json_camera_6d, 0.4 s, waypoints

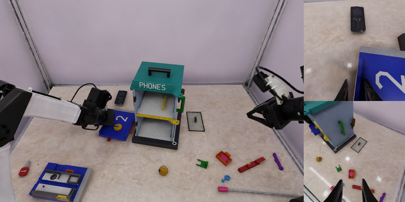R 305 34 575, -44 12 89, 81 -38 45, 31. L -195 71 857, 9 9 99, 100 3 -9, 28. Camera 664, 0 -76 -65
{"right": {"position": [0.305, 0.034, 0.575], "rotation": [-0.394, -0.917, -0.069, 0.809, -0.381, 0.447], "gripper": 0.031}, "left": {"position": [-0.195, 0.071, 0.857], "rotation": [0.034, -0.995, 0.089, 0.996, 0.026, -0.089], "gripper": 0.028}}

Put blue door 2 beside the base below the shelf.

{"right": {"position": [0.304, 0.034, 0.575], "rotation": [-0.394, -0.917, -0.066, 0.811, -0.381, 0.444], "gripper": 0.032}, "left": {"position": [-0.193, 0.070, 0.858], "rotation": [0.033, -0.996, 0.088, 0.995, 0.024, -0.097], "gripper": 0.025}}
